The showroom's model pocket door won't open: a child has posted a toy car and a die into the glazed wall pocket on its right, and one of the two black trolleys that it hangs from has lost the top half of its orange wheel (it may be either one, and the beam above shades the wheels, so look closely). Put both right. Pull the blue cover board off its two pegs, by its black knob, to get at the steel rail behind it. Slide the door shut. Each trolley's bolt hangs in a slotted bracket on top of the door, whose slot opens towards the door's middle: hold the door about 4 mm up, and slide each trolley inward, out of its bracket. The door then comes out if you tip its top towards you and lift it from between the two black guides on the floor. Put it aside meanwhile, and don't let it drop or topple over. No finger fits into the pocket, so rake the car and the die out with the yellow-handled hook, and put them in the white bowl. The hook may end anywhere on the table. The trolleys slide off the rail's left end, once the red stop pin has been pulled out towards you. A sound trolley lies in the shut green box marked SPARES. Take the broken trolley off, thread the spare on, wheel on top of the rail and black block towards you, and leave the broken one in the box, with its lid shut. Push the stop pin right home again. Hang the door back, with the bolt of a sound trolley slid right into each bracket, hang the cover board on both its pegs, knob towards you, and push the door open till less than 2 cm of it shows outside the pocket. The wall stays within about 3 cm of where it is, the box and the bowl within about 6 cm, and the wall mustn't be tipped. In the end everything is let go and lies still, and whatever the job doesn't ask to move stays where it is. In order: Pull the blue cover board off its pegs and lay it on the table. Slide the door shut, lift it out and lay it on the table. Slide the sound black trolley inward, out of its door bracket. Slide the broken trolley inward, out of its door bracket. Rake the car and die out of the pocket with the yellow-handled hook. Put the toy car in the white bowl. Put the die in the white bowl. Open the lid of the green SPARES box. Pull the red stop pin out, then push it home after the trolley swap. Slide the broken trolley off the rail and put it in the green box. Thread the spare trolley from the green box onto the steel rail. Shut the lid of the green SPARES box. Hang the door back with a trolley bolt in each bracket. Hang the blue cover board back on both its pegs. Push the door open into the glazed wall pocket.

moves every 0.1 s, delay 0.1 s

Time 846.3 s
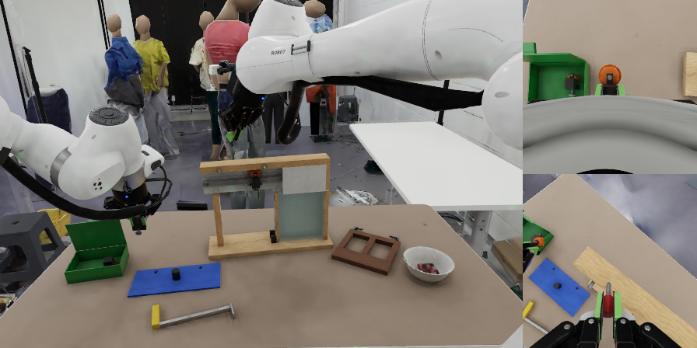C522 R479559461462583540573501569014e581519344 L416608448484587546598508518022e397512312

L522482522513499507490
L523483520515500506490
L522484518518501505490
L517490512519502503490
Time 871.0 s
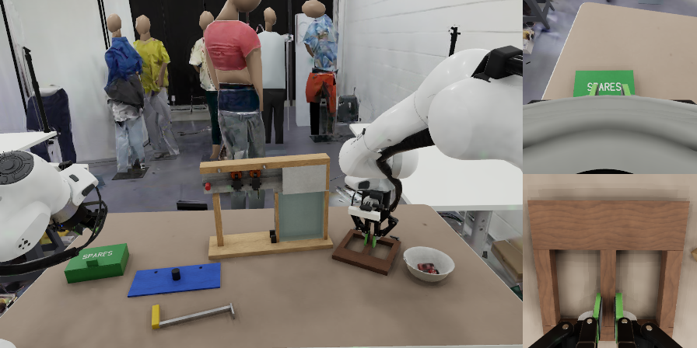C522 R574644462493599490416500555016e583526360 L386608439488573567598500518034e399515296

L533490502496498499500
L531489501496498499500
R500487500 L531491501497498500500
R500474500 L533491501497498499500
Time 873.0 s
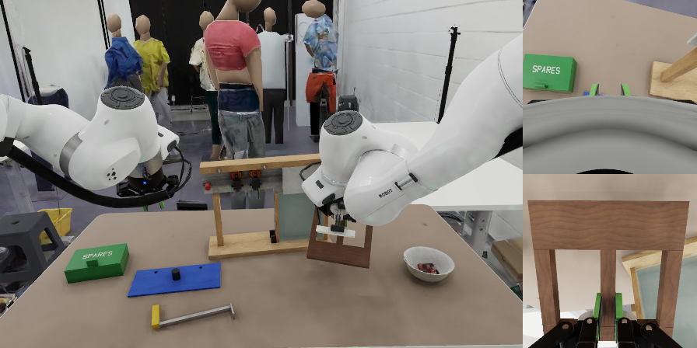C522 R546614444515585550405498531016e597513321 L429595441486583553597500526034e401515297

R468492495513494496490 L508499501498500499500
R468492496513494496490 L508499501
R468493496513494496490 L505499501
R468493497513494496490 L503500500
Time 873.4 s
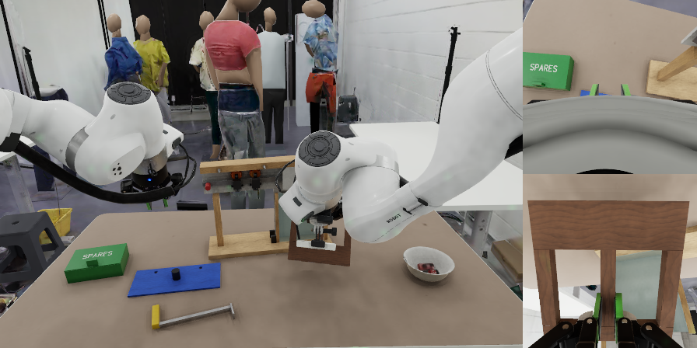C522 R532610442513574566402498521016e594513319 L432594441486584552596500526034e402515298

R467492497513494496490 L502501500
R467492497513494497490 L502501500
R467493496513494497490 L502501500
R467493496513494496490
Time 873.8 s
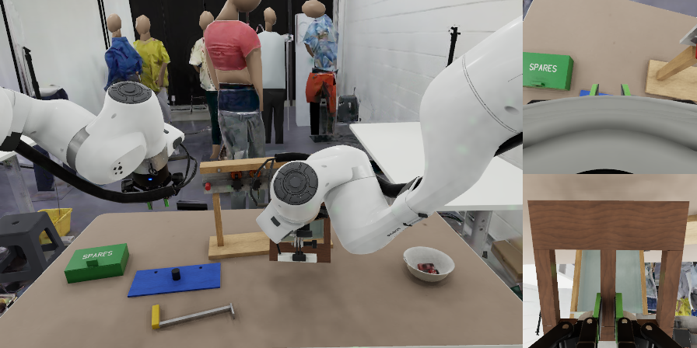C522 R518607440510559580401501512016e590514321 L432594441486584552596500526034e402515299

R466493497513494496490
R466493500513494497490
R470496506514494499490
R475499511514495500490
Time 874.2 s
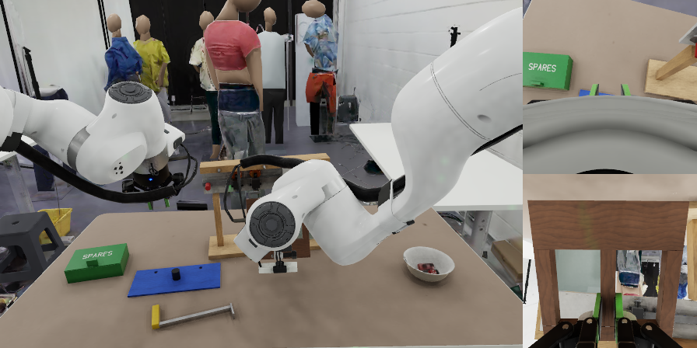C522 R504604439505543590400504504016e584514325 L432594441486585552597500526034e402515299

R481502516513495501490
R483502518512496501490
R485502518512496502490
R484503517512497502490
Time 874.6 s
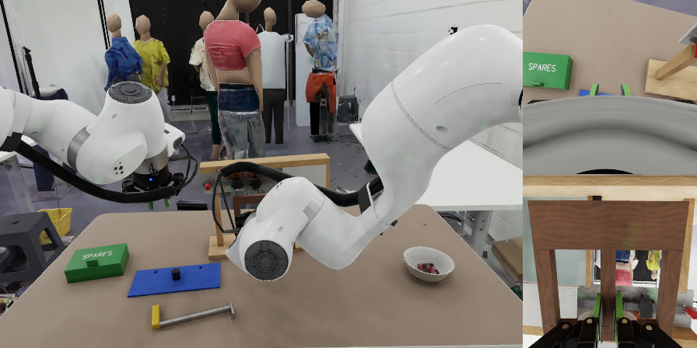C522 R497604446499525597400503498016e577517333 L432594441486585552597500526034e402515299

R486502514510497502490
R488501513509497502490
R494500507505498501490
R495501506504499500490
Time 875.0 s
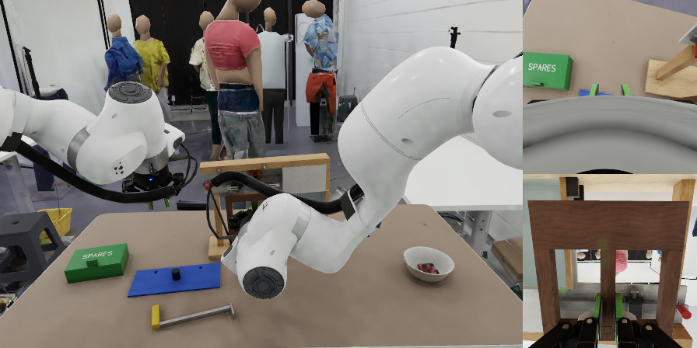C522 R492605452494512599400500494016e572520340 L432594441486585552597500526034e402515299

R494500506504499500490
R495500504503499501490
R497502504502499500490
R496498503503498500490
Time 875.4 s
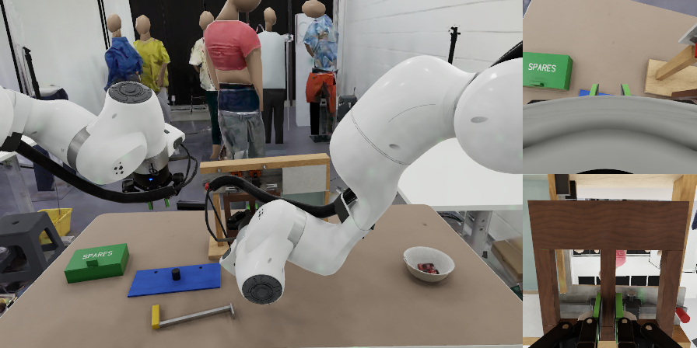C522 R490606455493507600400500493016e569522343 L432594441486585552597500526034e402515299

R496500503503499500490e500503508
R497503503503499500490e499504509
R496501504503499501490
R495500505503499501490
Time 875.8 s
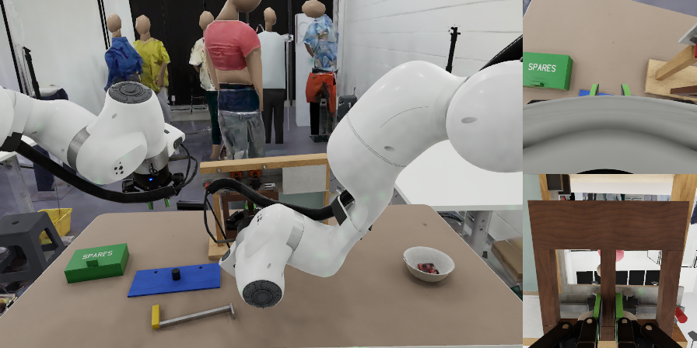C522 R489606456492503600400500492016e569523345 L432594441486585552597500526034e402515299

R495500505503499500490
R497501503
hold
hold
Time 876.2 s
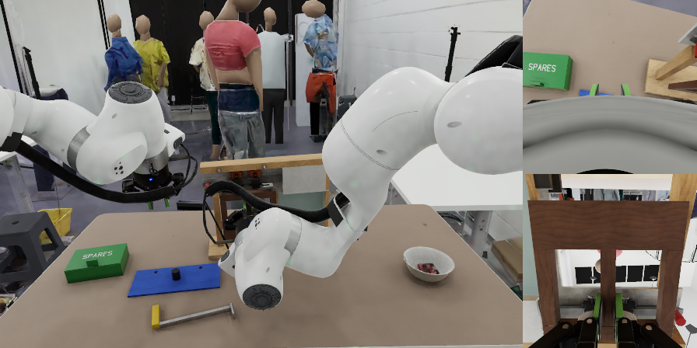C522 R487606458491500600400499491016e567524347 L432594441486585552597500526034e402515299

R499499498
hold
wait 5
R500501504 L512499504501503501500
R500503508 L524499507503506501500
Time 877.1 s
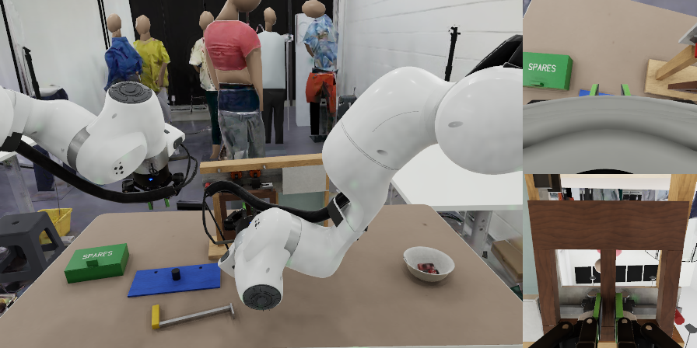C522 R487606458491500600400500491016e567524347 L433594441486584552597500525034e402515299

R499504515502500500490 L532498510504507501500
R497506518 L530498511504507501500
R497507515502499501490 L531497512504506501500
R498507511 L532498512505506500500
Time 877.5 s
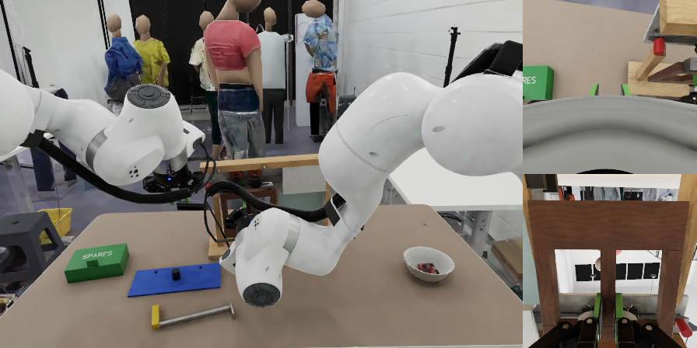C522 R487608463491497600400500491016e566526350 L446593445491581557599500514034e403514304

R498509506 L532498513506505501500
R498511504 L531498514506504501500
R498511502 L531497515507502501500
R499509502 L530497516508502500500
